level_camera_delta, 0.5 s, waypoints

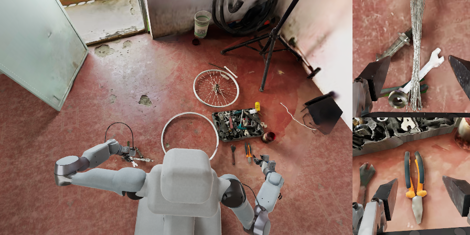R 667 1404 273, 4 73 68, 100 0 -6, 58. L -343 1415 267, 30 95 -4, -10 0 -99, 71. Camera 1557, 0 92 40, 100 0 0

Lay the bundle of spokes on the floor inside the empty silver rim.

R500500500500500500501 L499518499500501498487
